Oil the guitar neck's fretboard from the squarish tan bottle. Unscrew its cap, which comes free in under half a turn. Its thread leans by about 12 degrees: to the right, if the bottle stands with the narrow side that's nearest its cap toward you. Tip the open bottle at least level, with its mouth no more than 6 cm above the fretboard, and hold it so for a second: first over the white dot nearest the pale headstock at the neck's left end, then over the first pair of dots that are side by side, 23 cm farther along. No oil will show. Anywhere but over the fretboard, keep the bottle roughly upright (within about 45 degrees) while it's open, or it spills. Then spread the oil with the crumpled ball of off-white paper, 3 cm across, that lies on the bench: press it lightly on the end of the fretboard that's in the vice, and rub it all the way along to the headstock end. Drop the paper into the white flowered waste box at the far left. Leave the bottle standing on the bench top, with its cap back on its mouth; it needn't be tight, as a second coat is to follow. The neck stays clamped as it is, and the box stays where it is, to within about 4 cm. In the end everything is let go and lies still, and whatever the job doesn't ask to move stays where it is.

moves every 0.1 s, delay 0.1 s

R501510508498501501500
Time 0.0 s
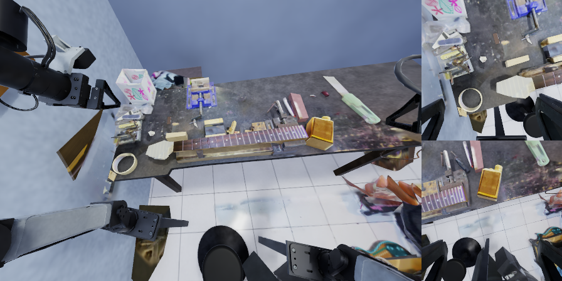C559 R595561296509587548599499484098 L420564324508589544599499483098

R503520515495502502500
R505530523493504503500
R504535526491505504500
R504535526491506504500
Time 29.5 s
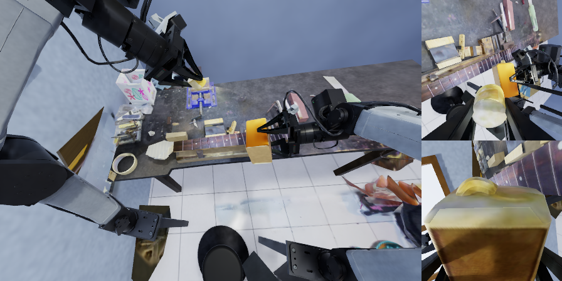C559 R529596309405532507530593479081 L487553327561578516579442481032

R500495496519500497490 L540514486498511502490
R500492497519500496490 L539516490497510502490
R500495497519500495490 L540518493498510502490
R500499499521501495490 L541517494498510501490
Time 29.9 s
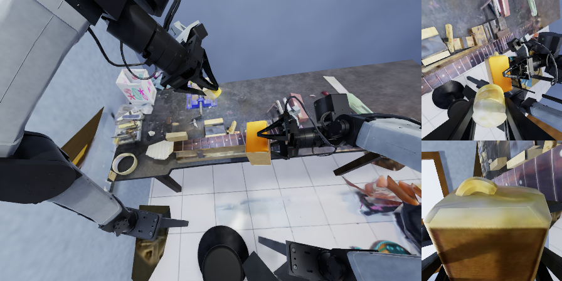C559 R529597308406531512530595493081 L497556321561579507577443473032

R500500499519501495490 L537514494499508500490
R500500498520501494490 L531516498500506500490
R499499500523500494490 L525518500500503500490
R499498501526500493490 L518517501
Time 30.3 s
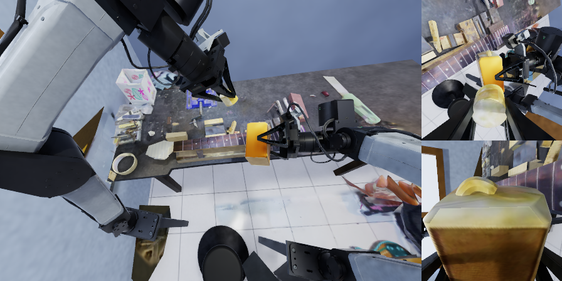C559 R529599308406531517532594508081 L505559319561579502575443468032

R500497502527500493490 L511518500497501503490
R500495503528501493490 L508513502
R501493504528502493490 L508513502
R501492505528502492490 L507512502
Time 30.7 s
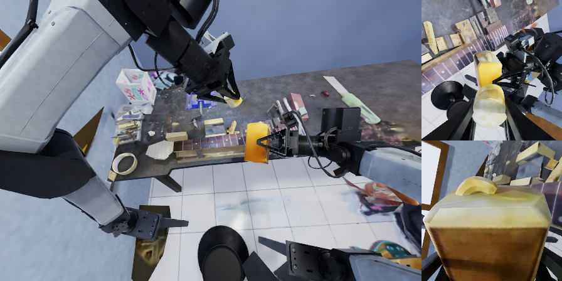C559 R529599308407529524536588531081 L508560318562578502574442466032

R501491507528502492490 L508512502
R501487509529502492490 L506510502
R502485510529502492490 L504506501
R502480511529503492490
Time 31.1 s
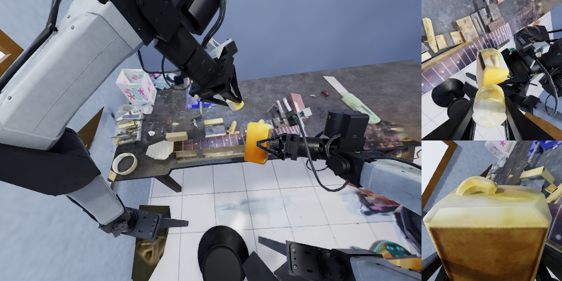C559 R529598309408526531539576553081 L509563319560580500575443467032

R502477512529503492490
R500479511529501491490
R498482510528499489490
R495486510528497487490
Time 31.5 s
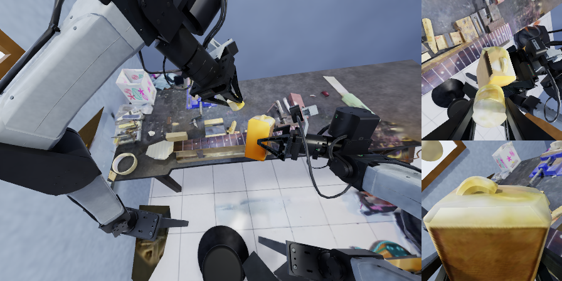C559 R529593311409521536541557571081 L510564319560580500575443467032

R494486511529495485490
R493483514531493484490
R493482517532492483490
R492484518532492483490
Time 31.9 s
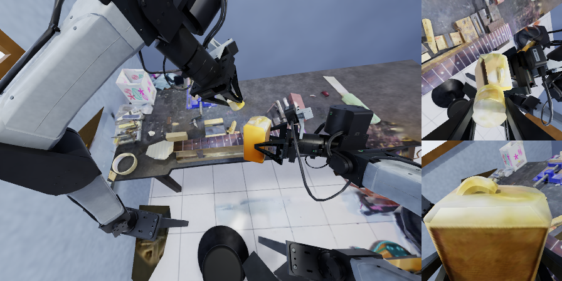C559 R527593309409525532540542581081 L510564319560580500575443467032

R492486518532492482490
R492486518532492482490
R492486518532492483490
R495487518526494487490
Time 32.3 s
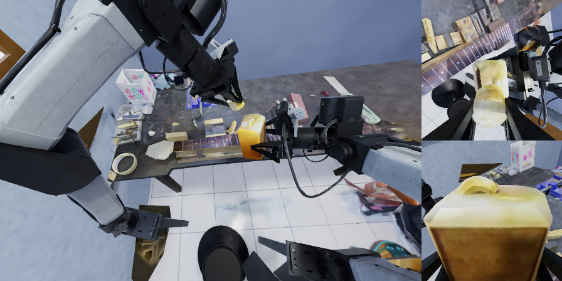C559 R524591311409533526533516593081 L510564319560580500575443467032

R495487517523495488490
R495487516522495488490
R494486516522495488490
R494486516521495489490
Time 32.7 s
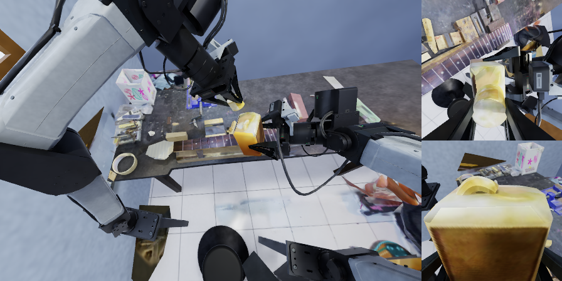C559 R522591312410537525527501596081 L510564319560580500575443467032

R495486516520496490490
R497488514516498492490
R498489513512500494490
R499490512509501496490
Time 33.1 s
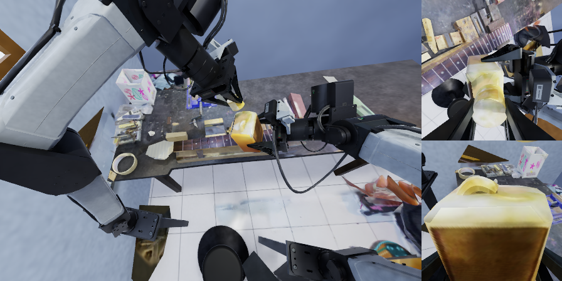C559 R520589313412541524520486597081 L510564319560580500575443467032

R499489512508501497490
R499489512507501497490
R499489512507501497490
R500491509506501498490
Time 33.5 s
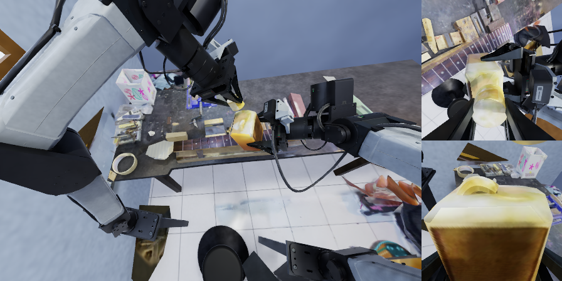C559 R520589314413542525519482597081 L510564319560580500575443467032

R500496505503501499490
R500499502
R500498502
R500498501
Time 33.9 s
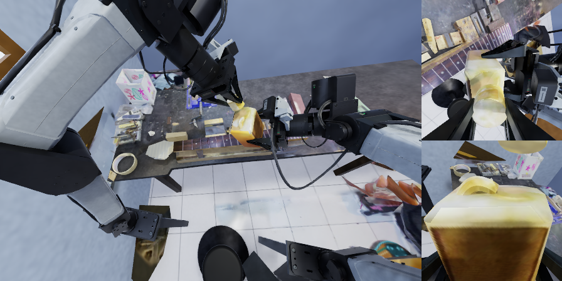C559 R520588315414542527520479596081 L510564319560580500575443467032

R500498501
hold
hold
hold
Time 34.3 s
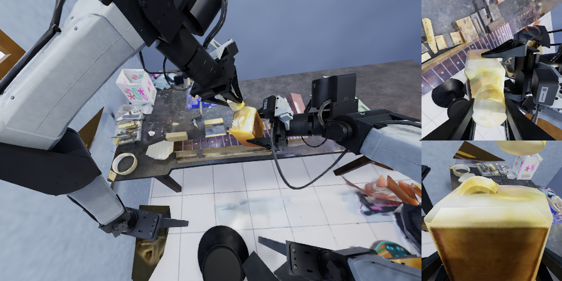C559 R520587316414542527520479596081 L510564319560580500575443467032

L504504500
L507509500
L506509499
L505508499
L504506500
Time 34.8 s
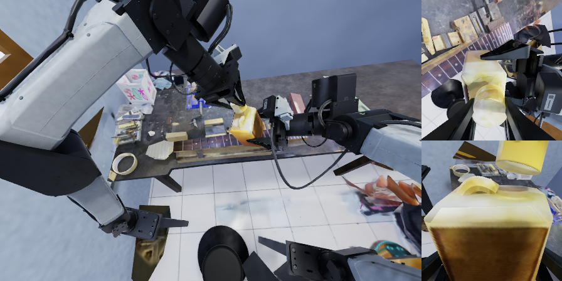C559 R520587316414542527520479596081 L512567319560580500575443467032

L504506500
L504503499
L503502499
L504504499
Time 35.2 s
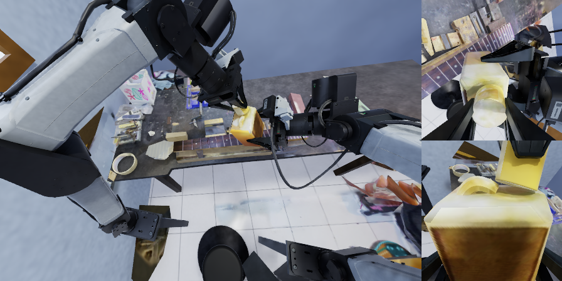C559 R520587316414542527520478596081 L513569319560580500575443467032

L505505499
L504503499
L503503499
L503503499
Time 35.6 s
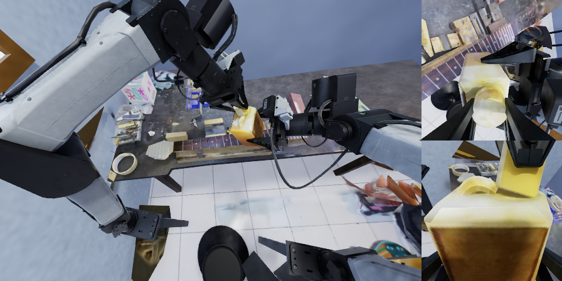C559 R520587316414542528520478596081 L514570319560580501576444467032

L503502498
L503502498
L503502499
L503502499
L503502498
L503502498
R499499499 L503502498
R499499499 L502502498
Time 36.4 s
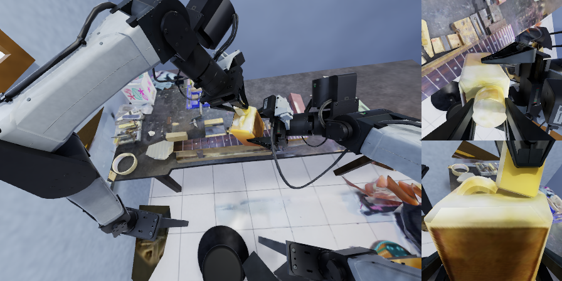C559 R521587316414543528520478595081 L514570320560580502576444467032

R498499498 L502502498
R498499499 L502502498
R499499499 L502502498
R499499499 L502502498502504500490
R499499499 L502502499505509500490
R498499498 L502502498509513500490
R498499499 L501501498512517500490
L501502498514519500490
R499499499 L501501498515521500490
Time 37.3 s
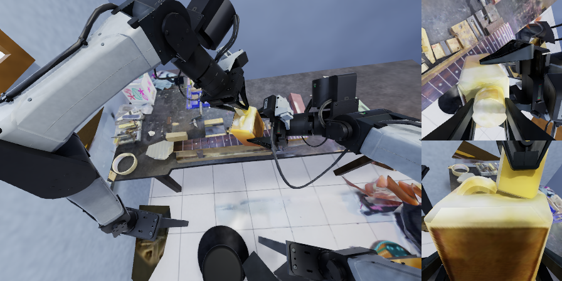C559 R521587316414542528521479596081 L515570320560580502572447455032

R499499499 L500500498518524500490
R499499499 L500499498520527500490
L500499499526534501490
L499499499531541501490
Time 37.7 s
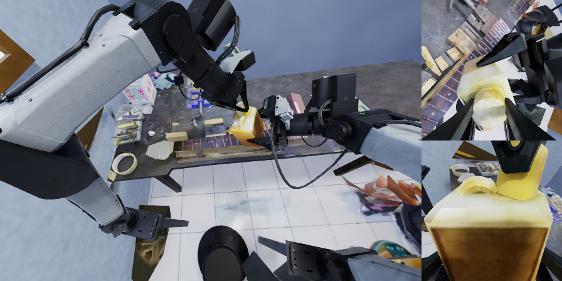C559 R521587316414542527520479596081 L515571319560580502560456433032

L499499499535546501490
L499498499537548501490
L499498500533543501490
L498498500530538501490
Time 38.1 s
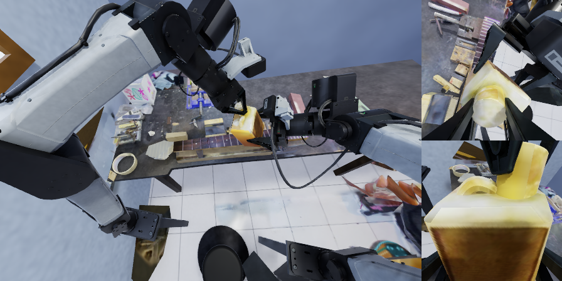C559 R520587316413542527520479596081 L515571319560580502526482405032

L496494500520527501490
L493491500513517500490
L494491501507510500490
R502501501 L496492502504506499490
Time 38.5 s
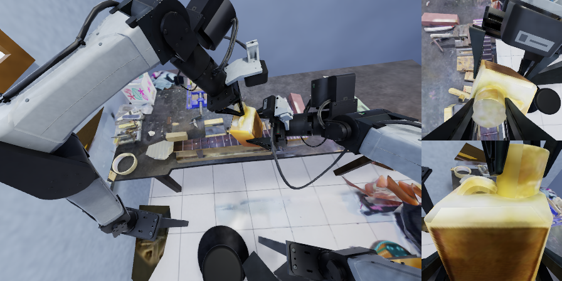C559 R520587315413541526519479596081 L514570318560580501503499400032

R502501502 L496492503503504499490
R503501502 L497493503503503499490
R503501502 L497493503503503499490
R503501502 L497493503502503499490
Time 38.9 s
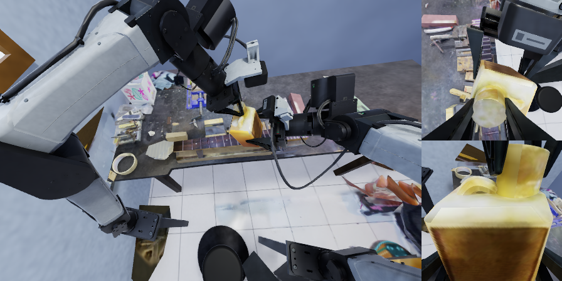C559 R519587315413541526519479596081 L514570318559580501500501400032

R503501502 L497493503502502499490
R503502502 L497494503
R503503502 L497495502
R503503502 L498495501
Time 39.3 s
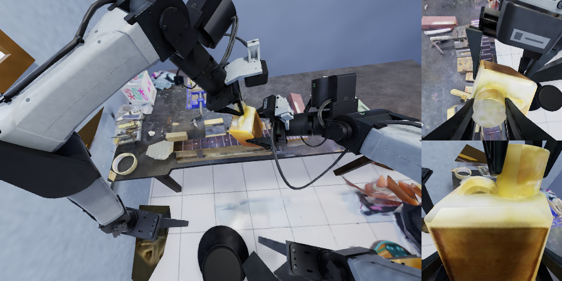C559 R519586315413541526519479596081 L514569318559581501498502400032

R502503502 L499495501
R501504502 L499496501
R501504501 L499497500
R501505501 L499497500
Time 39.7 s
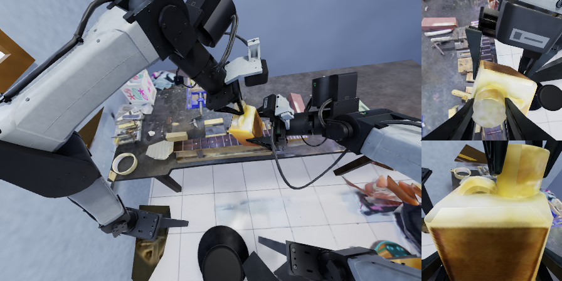C559 R519586315413541527519479596081 L514569318559580501497503400032

R501505501 L499498500
R501504501 L499497500
R501504500 L499498500
R501504500 L499498500
R501504500 L499498500
R501504500 L499498500
R501504500 L499498500
R501504500 L499498500500500499529
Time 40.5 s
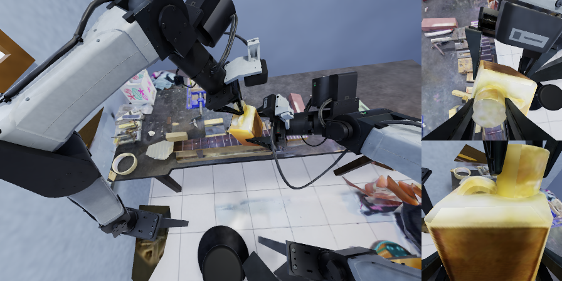C559 R519586315413541527519478596081 L514569318560580500496503400032

R501504500 L499498500500500499529
R500503500 L499499501500498500519
R499501498 L499502502501497502500
R498501497498499502490 L499504503501497503500
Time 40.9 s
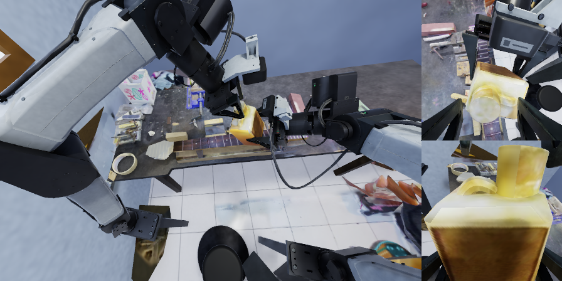C559 R520587316414543529520476595081 L514567317562578498494502400059

R498500497498499502490 L499504503501497503500
R498500497498499502490 L491495503501496502500
R498499498 L483485502500497502500
R499499498 L474484504500491501500
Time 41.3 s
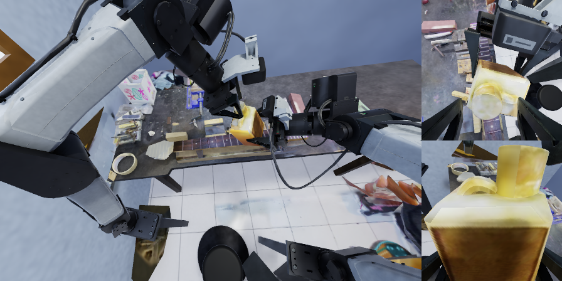C559 R520587316414543528520477595081 L512567317560580499495502400059

R499500498 L470487510501484499500
R507495508499503503490 L469503511499478500500
R516491519499506504490 L470517511497475502500
R525487528500510505490 L474525511495476503500
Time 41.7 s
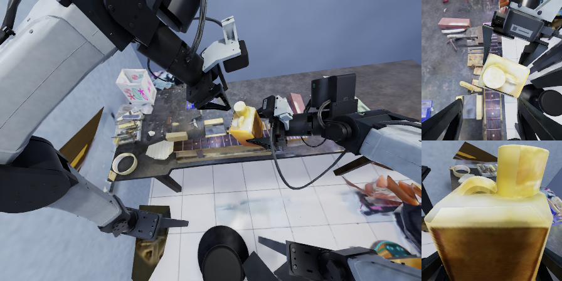C559 R520587316413541528521479596081 L504561319563577511510505401059

R530482535501512505490 L476527511494477504500
R530474537503512506490 L478525510494479504500
R521475529503508505490 L484519508496484503500
R523476527503508505490 L484518508496485503500
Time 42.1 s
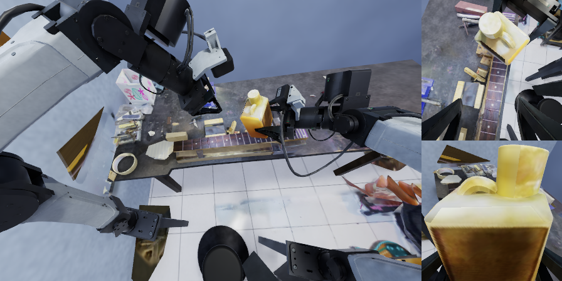C559 R529586325415538537533483593081 L497566321559578521530502405059

R528478528503509506490 L483518509497484502500
R535476533504512506490 L480521509497482502500
R528479526503510505490 L484518507497485503500
R529481523502509505490 L483518507497485503500
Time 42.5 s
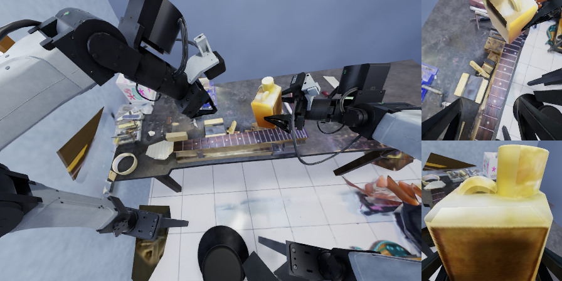C559 R538583333417533546543484589081 L493568323556578528543501410059

R533483524503509505490 L483519509497484503500
R541483528503511506490 L479522509496482503500
R532484522503509504490 L483519508497485503500
R532487518503509504490 L483518508497485502500
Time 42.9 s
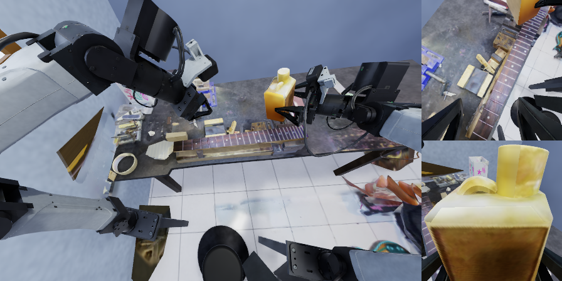C559 R548583339421528554553487584081 L489571324552578534555500417059

R535489518504509505490 L482519509498484502500
R544494519503511506490 L479521509497482502500
R535500514500510505490 L482519508497485503500
R533506510498509505490 L482519508497485503496
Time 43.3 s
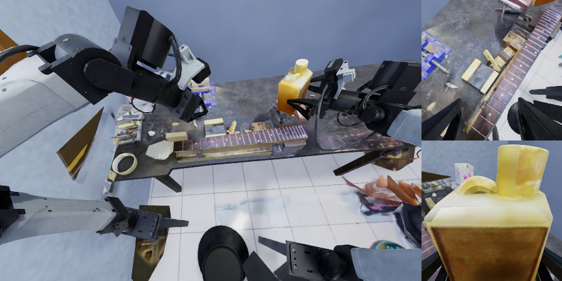C559 R559581344425521562561486578081 L485574326547578540566498425059

R535510507499509505490 L481520509498484503500
R543516508499511505490 L478521509498482503500
R535515506498510505490 L482518507498485503500
R533517503498509505490 L481518507498485502500
